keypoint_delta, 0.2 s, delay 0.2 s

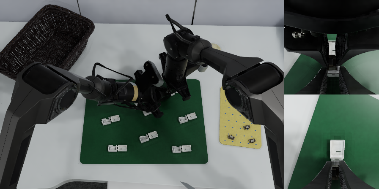R 86 835 508, -1 100 1, 40 1 -92, 10. L 66 849 497, 75 59 31, 38 1 -92, 15. Camera 866, -1 86 50, 100 1 0

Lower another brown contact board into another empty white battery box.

R501501498503501495499501504 L500500500499500504502500496
